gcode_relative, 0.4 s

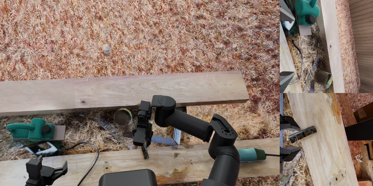R 312 -50 102, -45 9 -89, 25 97 -3, 40. L 256 330 198, 79 -22 -57, -26 -97 1, 107. Camera 46 -43 1264, 42 -1 -91, -7 -100 -2

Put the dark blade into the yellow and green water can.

T1 G91 G1 X6.7 Y-0.5 Z-4.3 A1.7 B1.8 C16.6 S39.8
